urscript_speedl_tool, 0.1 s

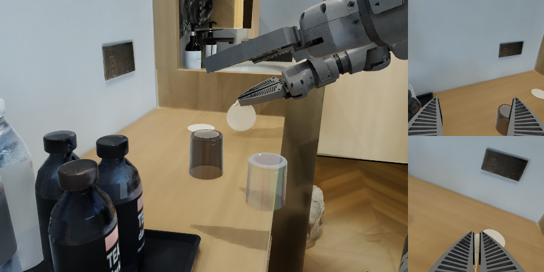R 105 211 893, -92 39 6, -4 -25 97, 9. L 47 62 510, -76 38 52, 57 1 82, 119. Camera 316, 0 33 94, 100 0 0

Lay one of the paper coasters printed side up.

speedl(in_tool([0.000, 0.000, 0.000, 0.00, 0.00, 0.00]), a=5) # right
rq_move(255) # right
speedl(in_tool([0.000, 0.000, 0.000, 0.00, 0.00, 0.00]), a=5) # left
rq_move(2) # left
